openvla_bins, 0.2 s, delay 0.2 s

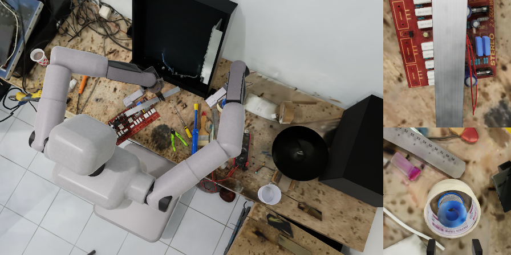R 177 -146 1431, -1 24 97, -57 -80 20, 40. L -149 -154 1470, 13 17 98, -50 -84 21, 26. Camera 1482, 0 -25 -97

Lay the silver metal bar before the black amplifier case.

128 128 128 128 128 128 140 125 123 130 127 134 150 36
